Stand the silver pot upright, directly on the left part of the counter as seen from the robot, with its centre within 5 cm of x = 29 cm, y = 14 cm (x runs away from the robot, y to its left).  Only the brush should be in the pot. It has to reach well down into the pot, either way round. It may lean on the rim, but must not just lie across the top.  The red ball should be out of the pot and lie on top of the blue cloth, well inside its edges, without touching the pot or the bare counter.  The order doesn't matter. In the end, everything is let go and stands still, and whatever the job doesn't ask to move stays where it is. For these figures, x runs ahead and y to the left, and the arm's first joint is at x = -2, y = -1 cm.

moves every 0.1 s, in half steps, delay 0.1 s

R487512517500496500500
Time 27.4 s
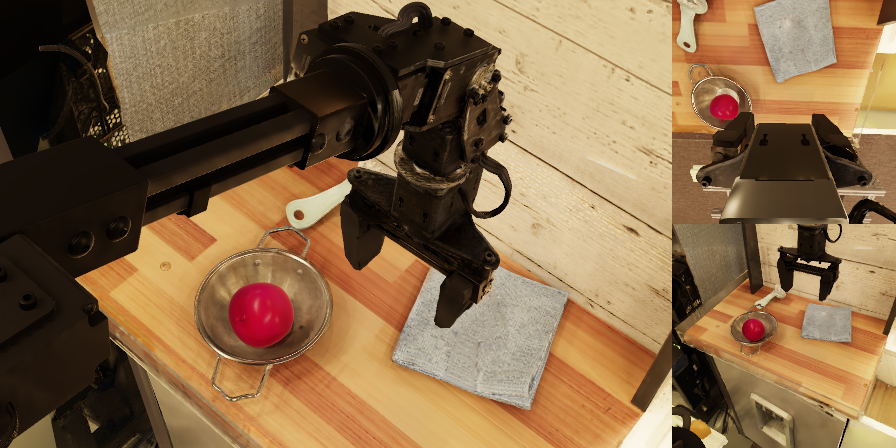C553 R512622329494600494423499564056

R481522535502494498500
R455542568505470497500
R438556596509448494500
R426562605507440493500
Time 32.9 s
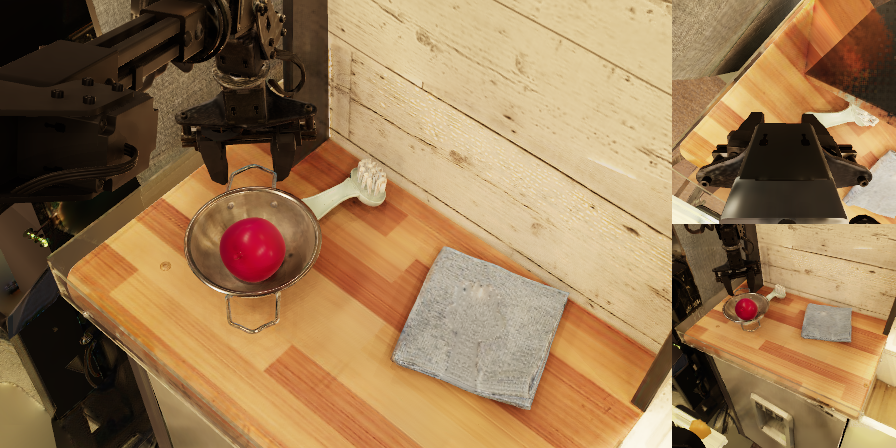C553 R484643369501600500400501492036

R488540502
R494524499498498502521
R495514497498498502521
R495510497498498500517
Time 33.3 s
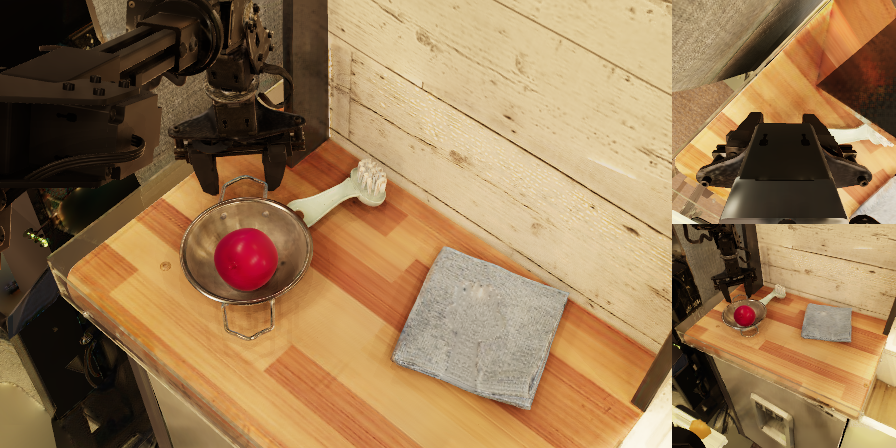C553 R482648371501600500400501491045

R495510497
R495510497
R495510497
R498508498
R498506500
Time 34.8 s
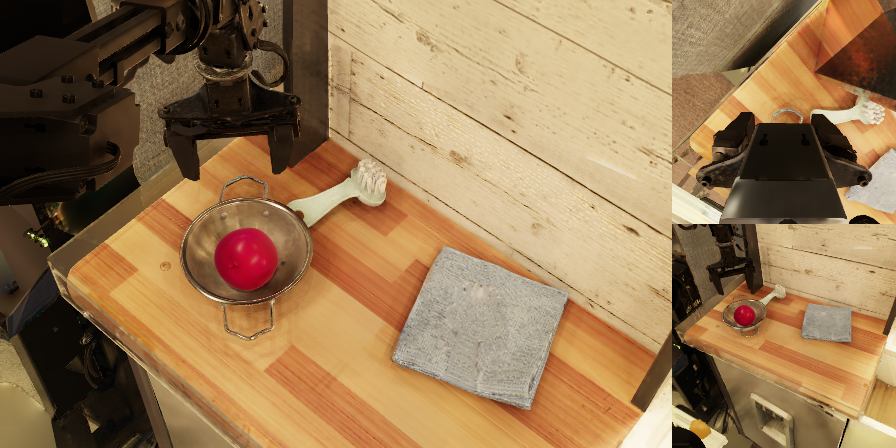C553 R482640366501600499400500491055

R516490421504508499500
R513490446
R509494474
R504494489
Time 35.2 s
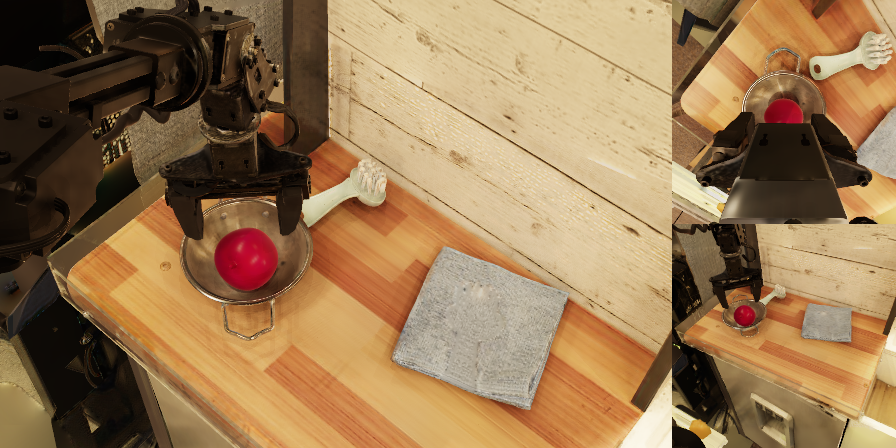C553 R484638352501600500400501494055

R504496497
R502498498
R501498496
R503496495
R502496498
hold
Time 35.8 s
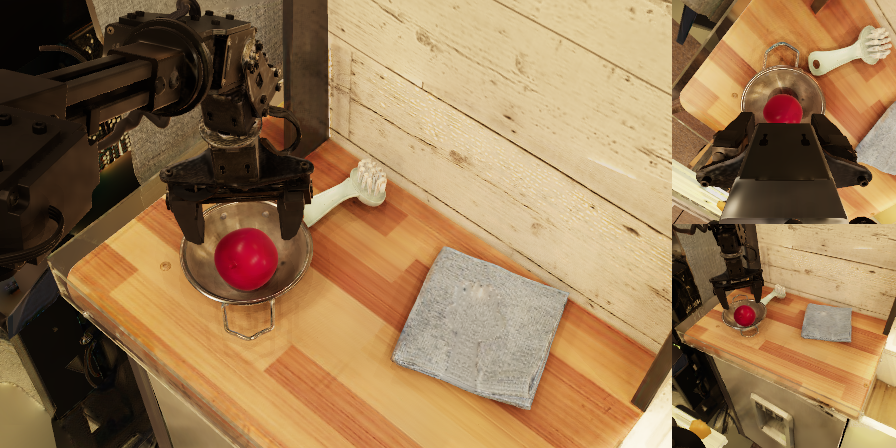C553 R485638352501600500400501494055

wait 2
R500520498
R497538496496500501500
R495546495
R495552495
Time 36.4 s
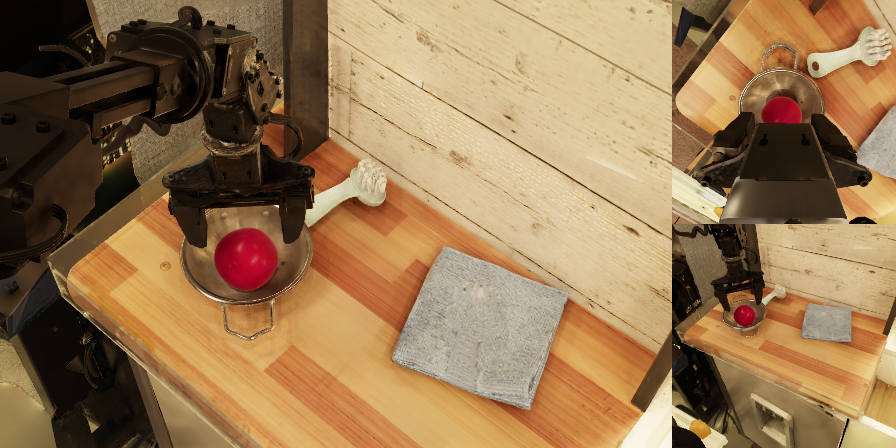C553 R485639352501600502400501495055

R495542495
R497532496
R498518498498500502460
R495512497498500502460
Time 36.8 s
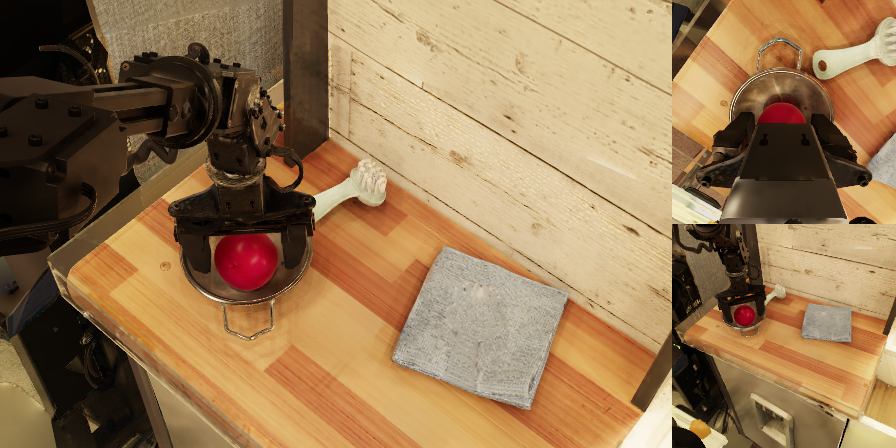C553 R485647351501600501400501495048

R496506499498500500460
R498506498498500500461
R498506498498500500461
R498506498498500500461
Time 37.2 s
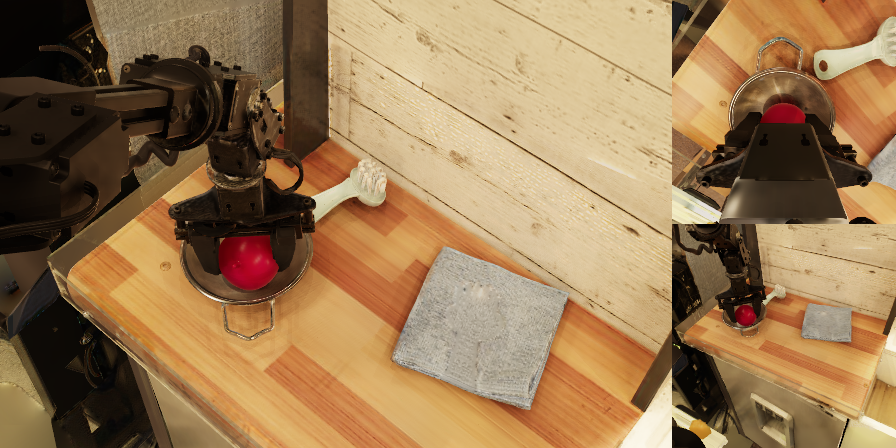C553 R485647351501600500400501494040

R502480502
R505454505500500500490
R511436506
R518430507506500499490
R514450509507500496490
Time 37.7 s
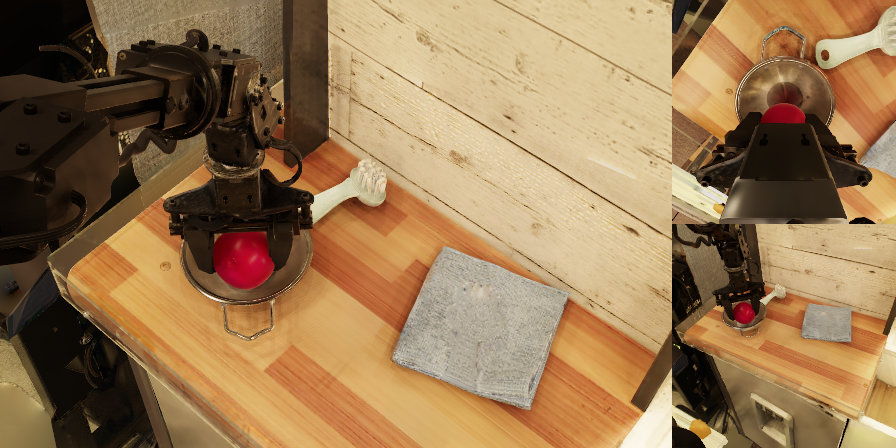C553 R485642350500600496400499494040

R507476507505502497490
R503488505
R503490505
R503490505
R503490505
R503490505
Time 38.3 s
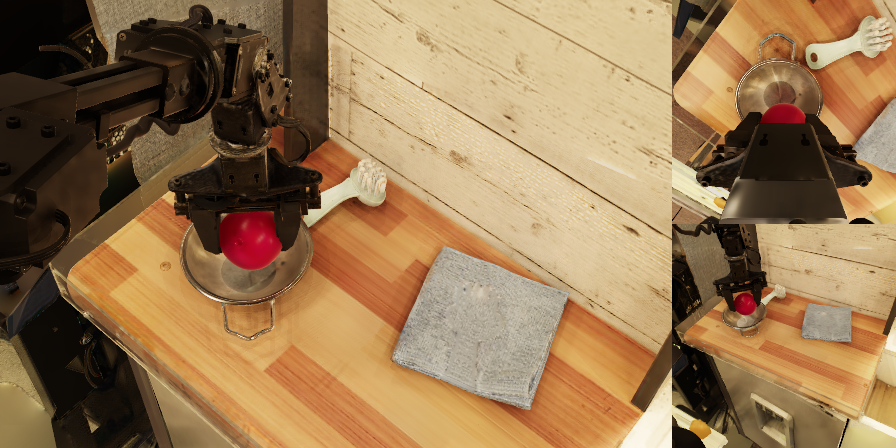C553 R486639350500600498400500494040

R503494504
hold
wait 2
R518502496
R535504491498502500490
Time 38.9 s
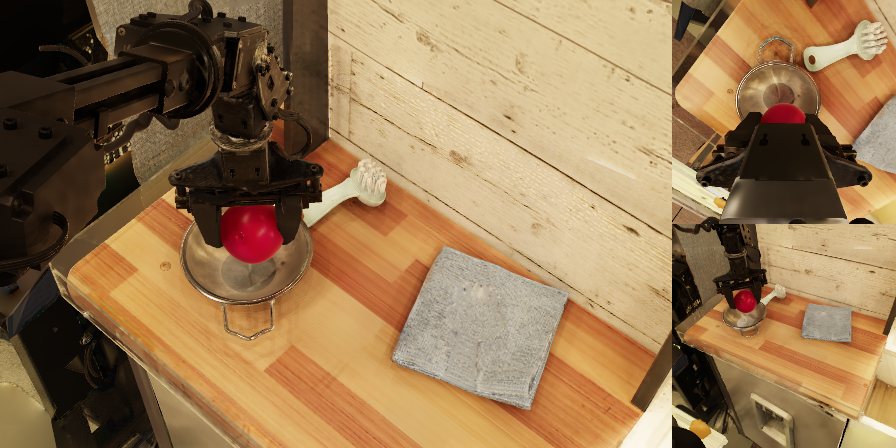C553 R486638351500600499400500494040

R573506479498524500490
R604508470498544500490
R625510462498554500490
R630514459498560502490
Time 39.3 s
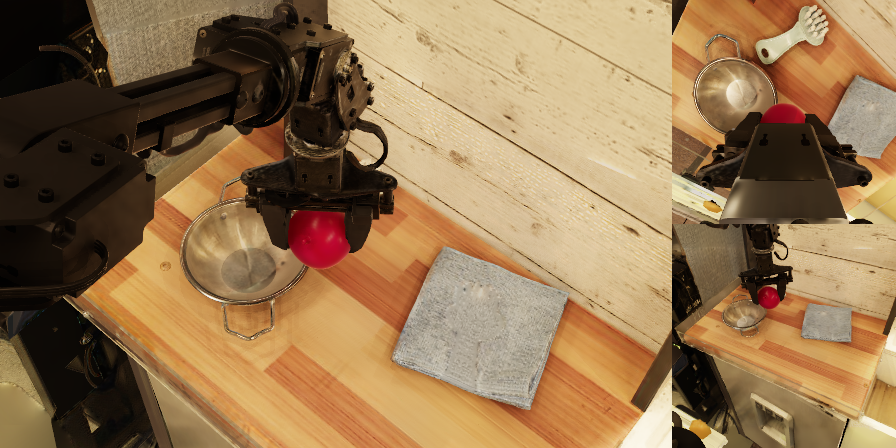C553 R501637348501600501401501511040

R621522461496552503490
R611530463496542503490
R576544472498524500490
R546550484500508500490
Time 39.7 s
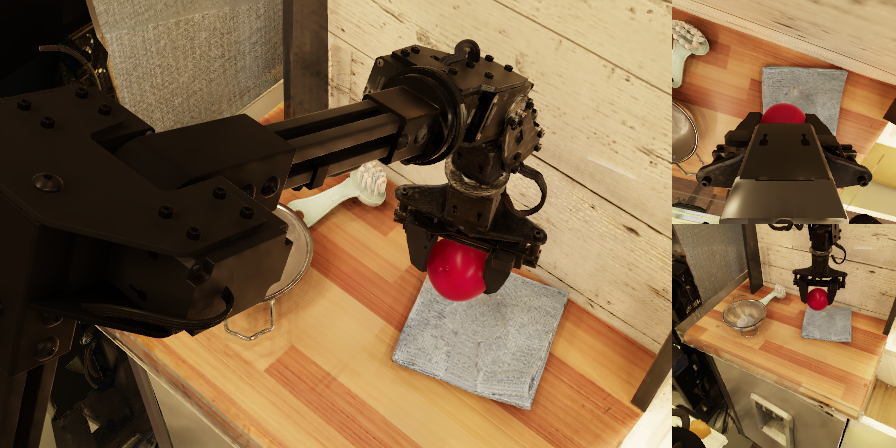C553 R524639342501600500409500542040

R517544492
R501538496496502503490
R497524496496500503517
R495516497498498502517
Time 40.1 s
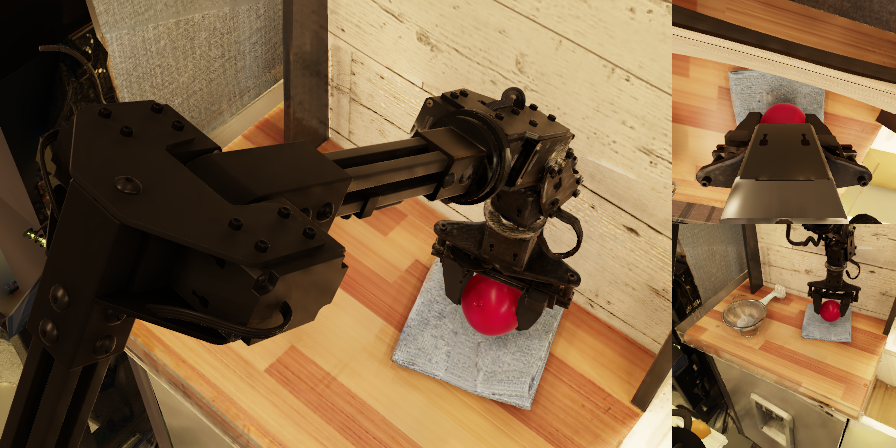C553 R528645340500600500411500546040

R496510499500498500513
R496510499
R496508501
R496506501
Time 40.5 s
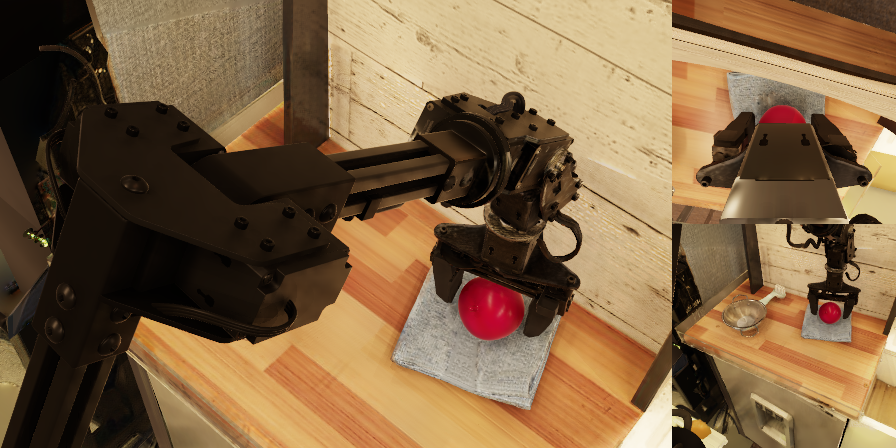C553 R529646341501600500411501546055

R496506499
R498506498
R500504498
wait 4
R502474500
R502448502
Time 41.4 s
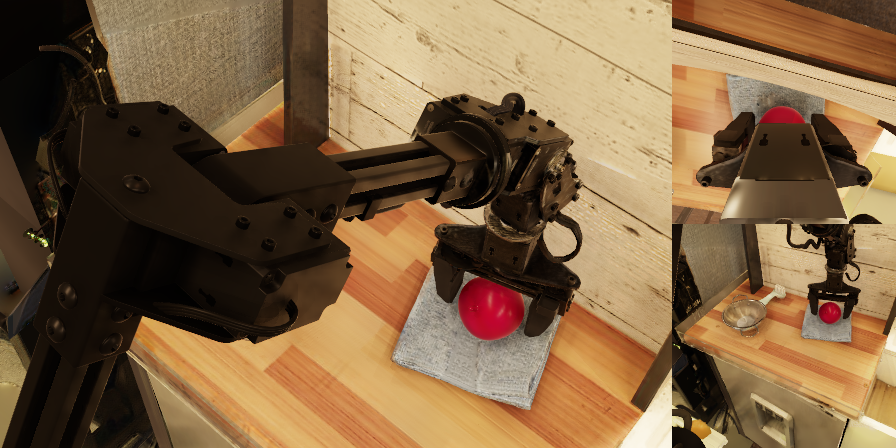C553 R529646341501600501411501546055

R494416509506514499500
R490386520515526495500
R469410539519536494494
R446450556522540496494
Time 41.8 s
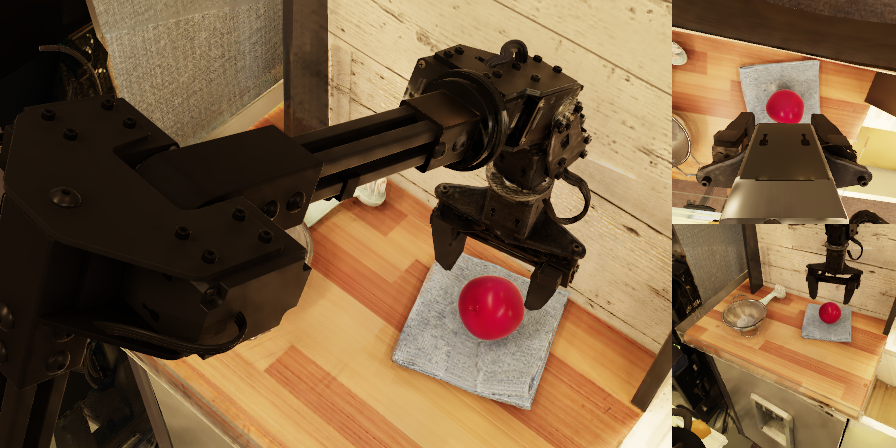C553 R527633341501600502417500555054

R422506575523548501488
R406542589524554505491
R403558585522548508489
R405560583520542508493
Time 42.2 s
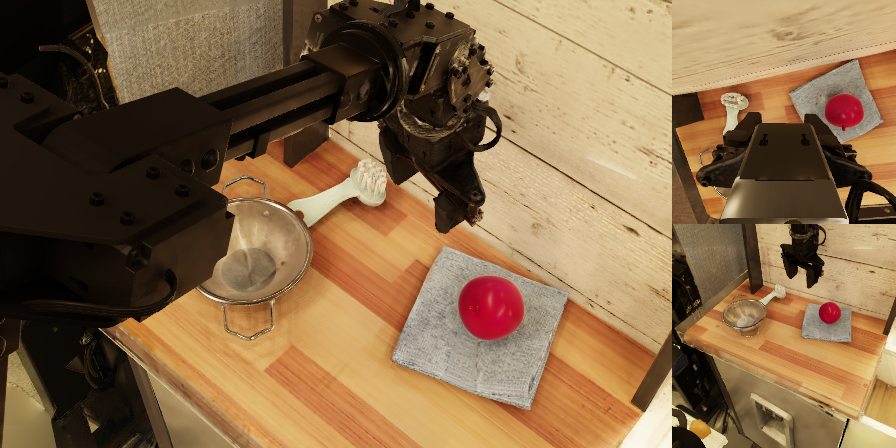C553 R515633356507598518444489582040

R427544564511524506500
R450524547506504501500
R477508525
R492502510
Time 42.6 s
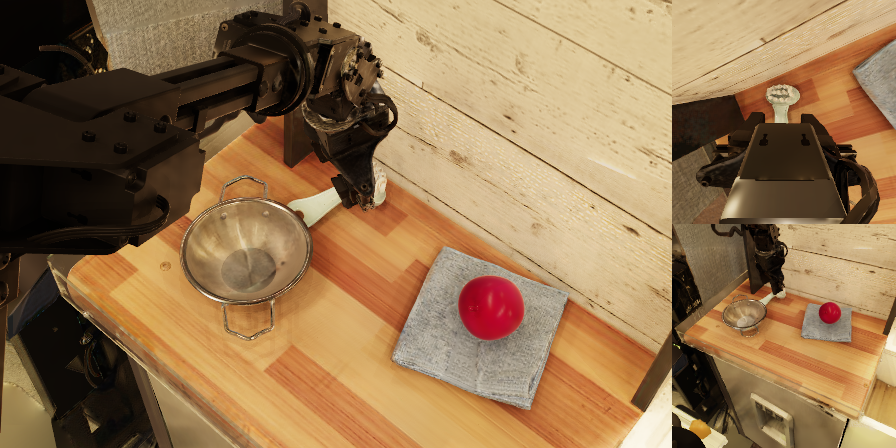C553 R501642367507597524457481588035

R499498504
R501496504
R501496504
R501496504
R501496504
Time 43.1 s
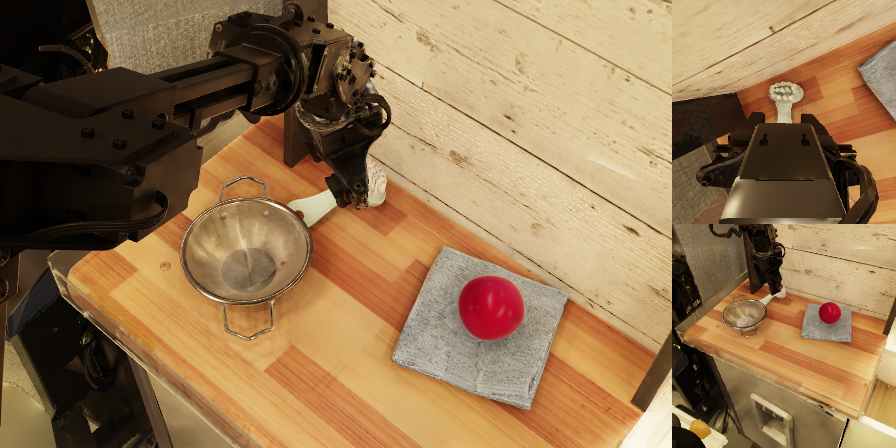C553 R501642367507597524457481588035

hold
hold
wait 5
R501514504
R502528508
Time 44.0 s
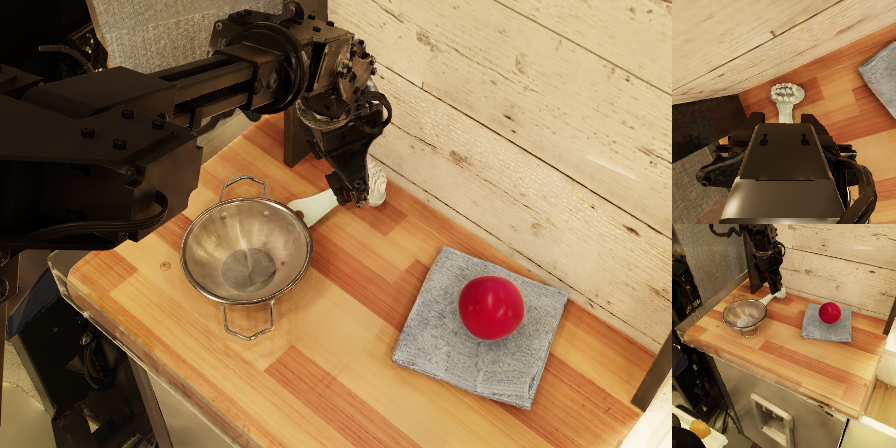C553 R501642367507597525458480588035

R502538510
R502544510
R502534508500498502500
R501526506
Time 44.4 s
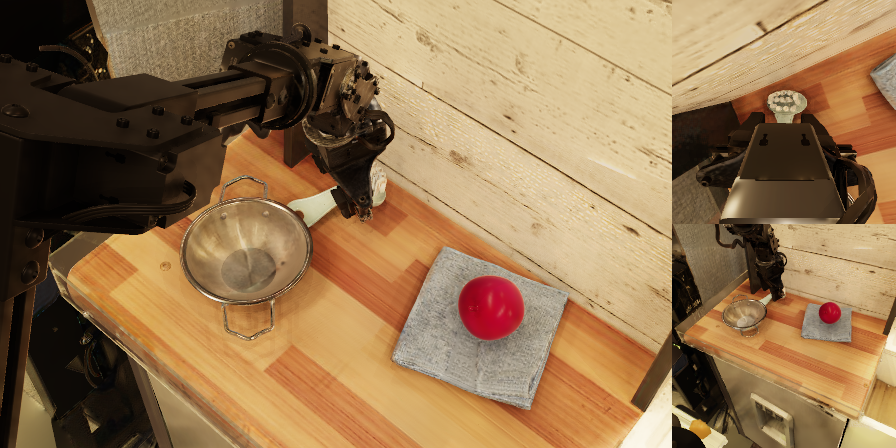C553 R502649369507597525458481589035

R501512504500500500465
R500504502500498500465
R500500502502498500480
R498500500502500500482
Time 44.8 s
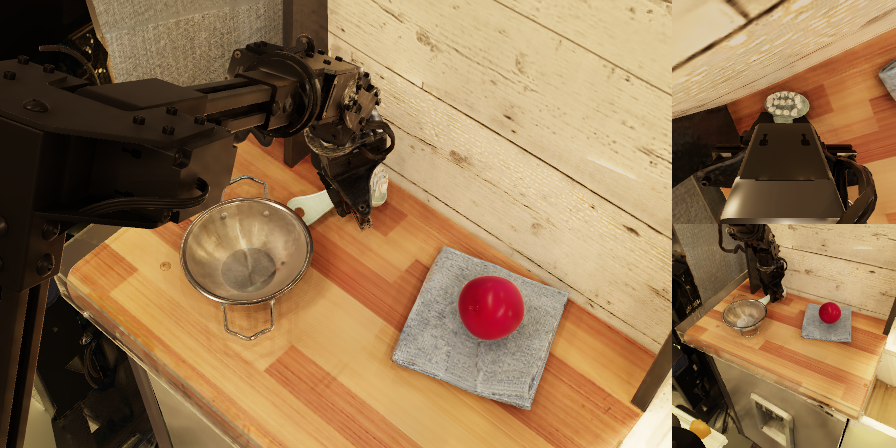C553 R502651370507597525459480589018

R498500500500498500482
R500500500500498500482
hold
R500476500
R500450498
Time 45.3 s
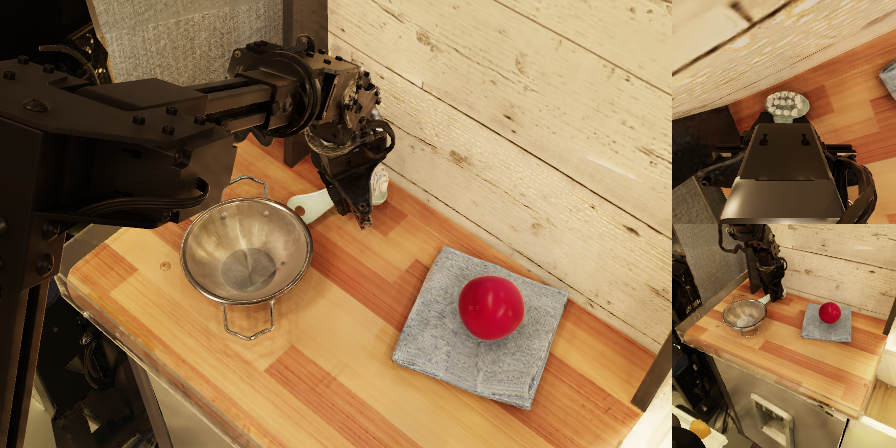C553 R502651370507597525459480589018

R498414492496500509490
R498378492494502520490
R477406476494502522490
R462450455490502522490
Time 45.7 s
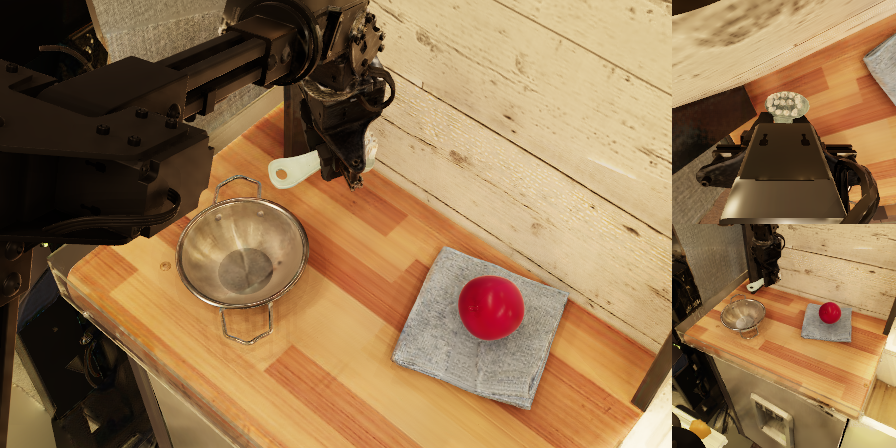C553 R499636368497598519461481590018

R436502436486500529490
R420540427486498531490
R437538440490498520490
R459524461495498507490
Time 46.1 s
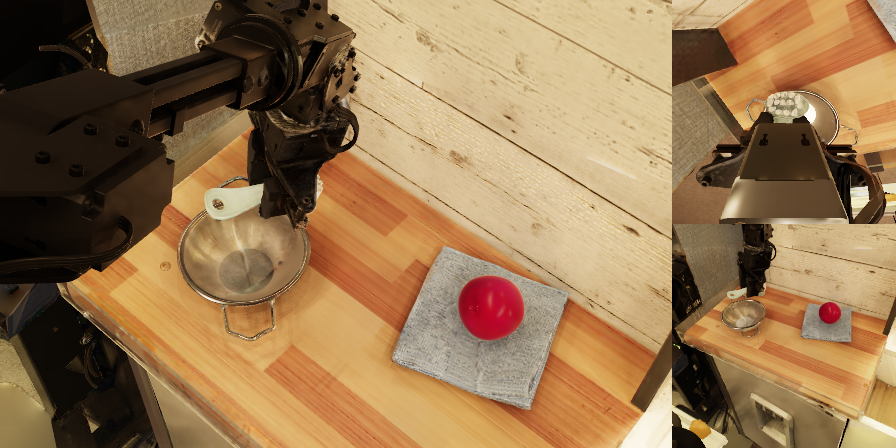C553 R488638356477597511466482592018

R480508482
R488498492
R495496497
R498498498
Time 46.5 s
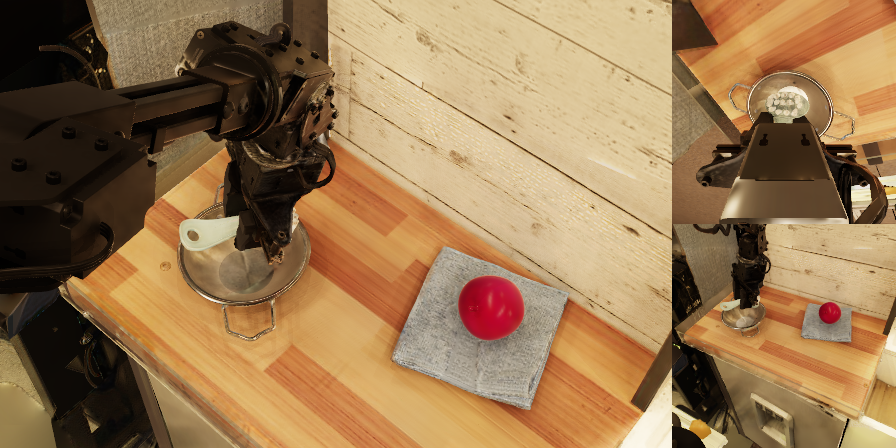C553 R484640352475596509466482592018

R497498496
R495498497
hold
hold
hold
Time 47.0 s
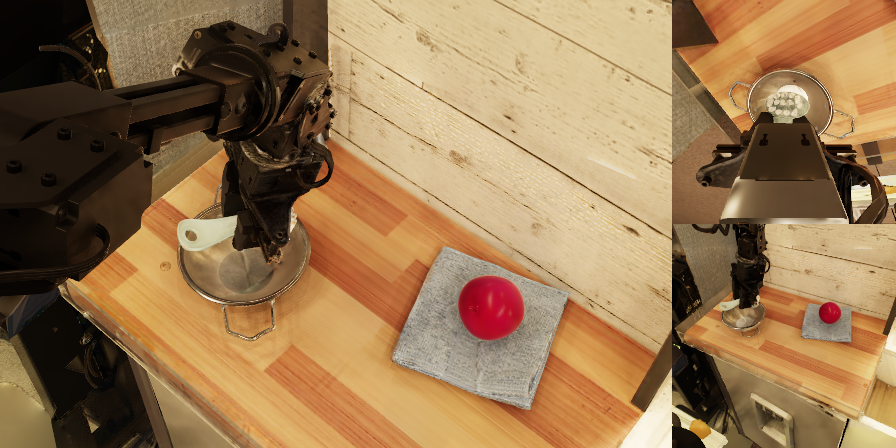C553 R484639352475596510466482592018

hold
R498518498498500502490
R500534498
R499544496
R499546494495500503490
R499538494495500503490
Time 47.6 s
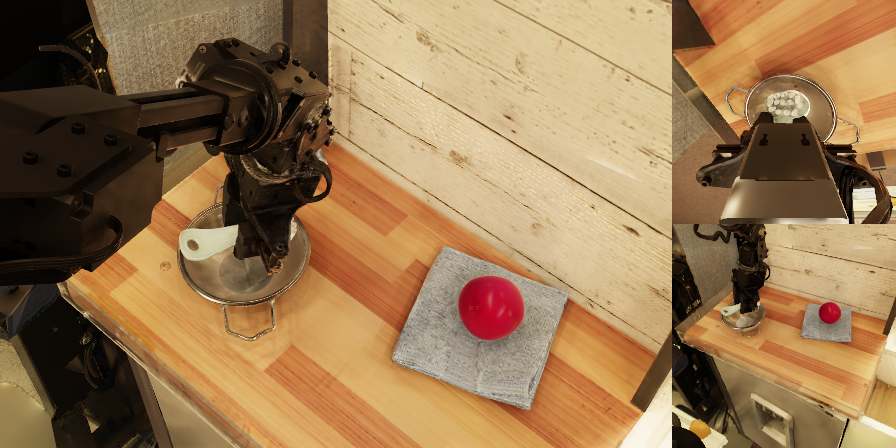C553 R484644353475596511465481592018

R499530496
R500518498498500500514
R499510496496500501514
R500506498498502500510
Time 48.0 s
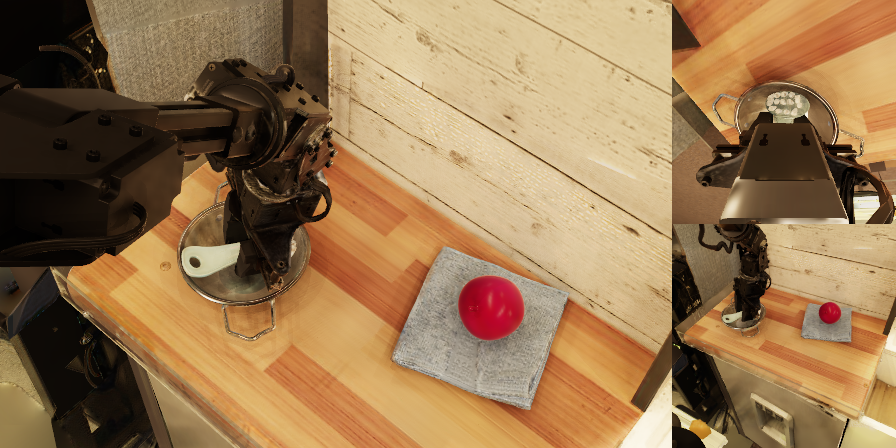C553 R484648352475596510465481592025

R500506498
R500506498
R500506498
R500504498
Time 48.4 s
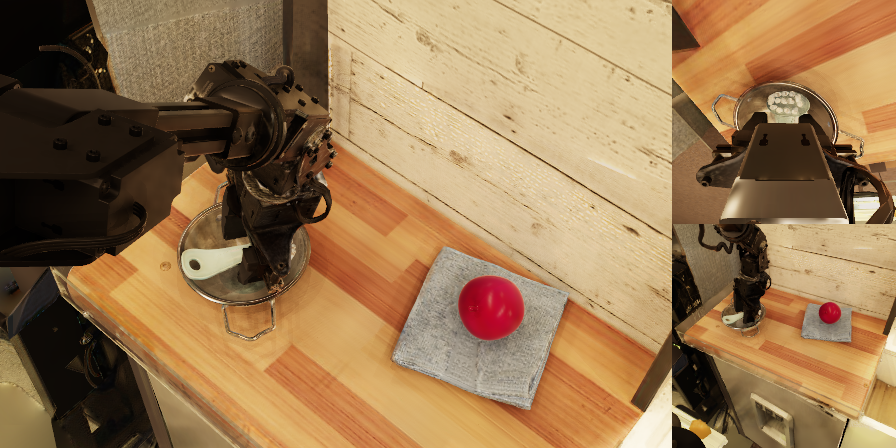C553 R484648352475596510465481592030

hold
hold
R510476498
R522452498500502498500
R520422498503502495518
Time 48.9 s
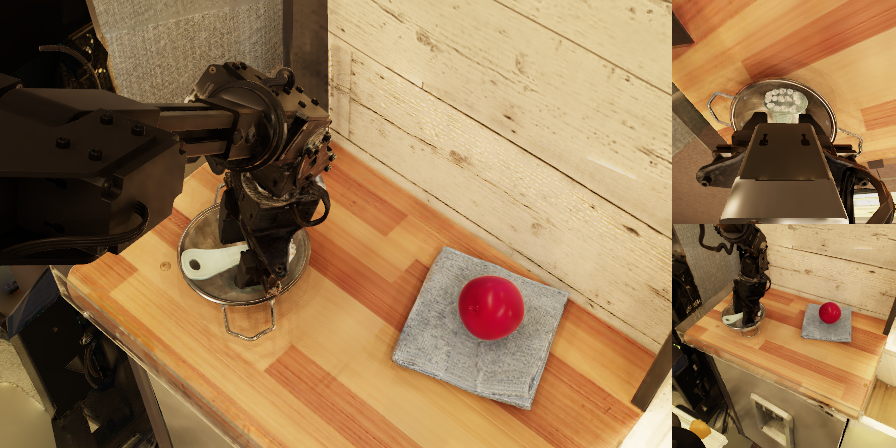C553 R483648352474596508465482592030

R514396499507502494518
R496414501507502496517
R478444501504500497509
R484472499
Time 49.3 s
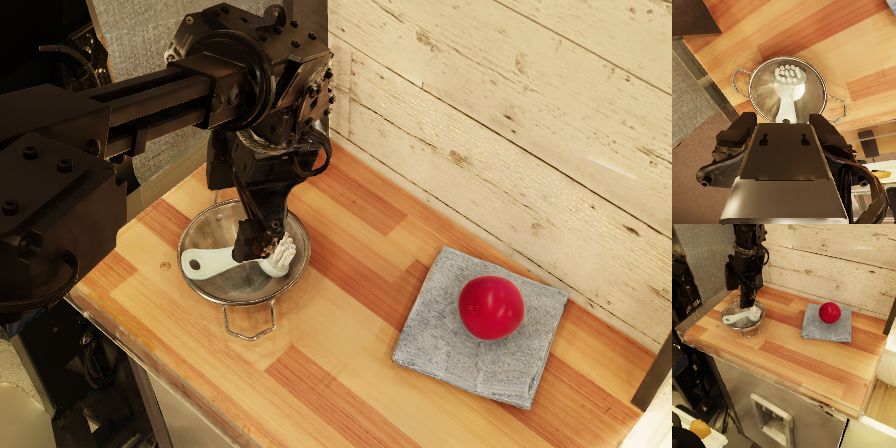C553 R483633350473596509466482592053

R494486501
R502492502
R502492502
R502496500
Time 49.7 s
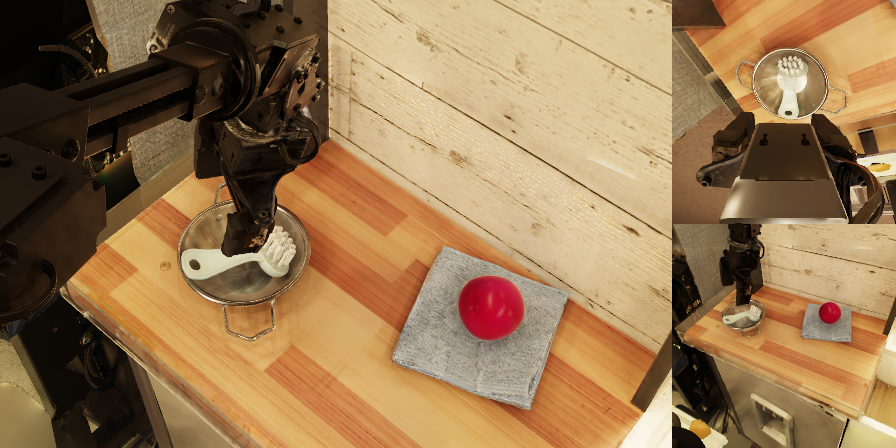C553 R482631350473596509466482592055

hold
hold
hold
hold
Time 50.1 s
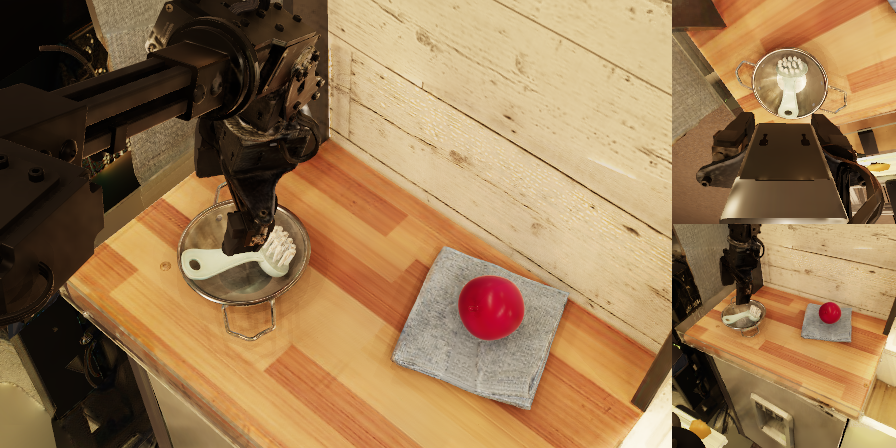C553 R482631350474596509466482592055

hold
hold
hold
hold
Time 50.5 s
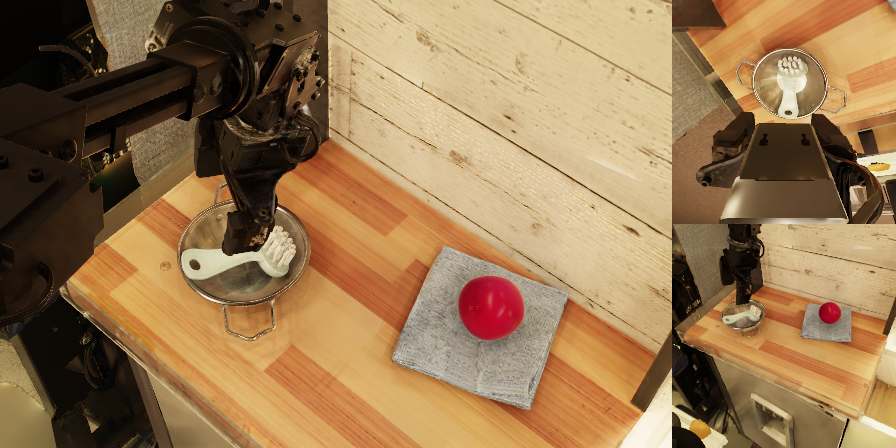C553 R482631350474596509466482592055

hold
hold
hold
hold
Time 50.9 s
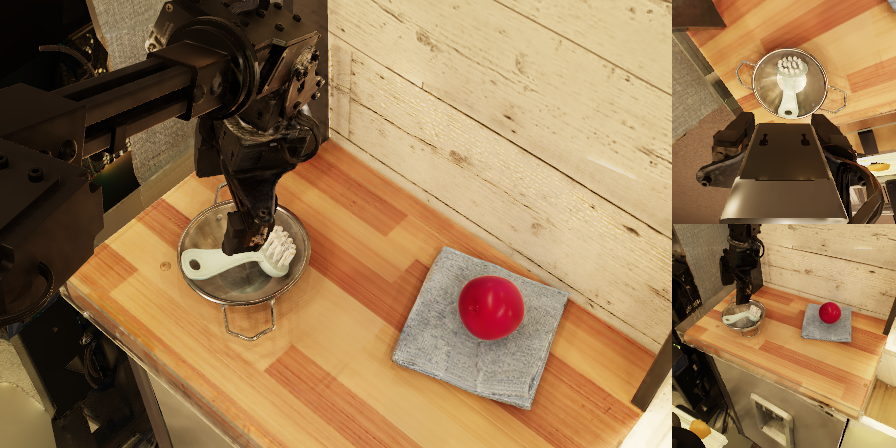C553 R482631350474596509466482592055

hold
hold
hold
hold
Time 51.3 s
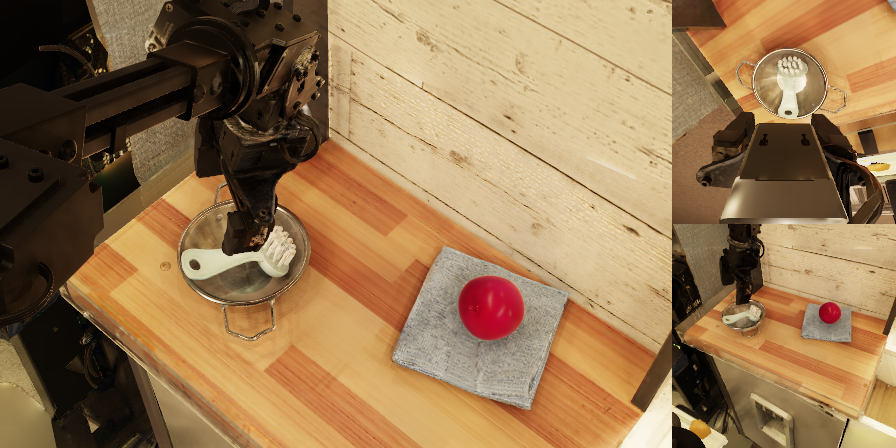C553 R482631350474596509466482592055

done
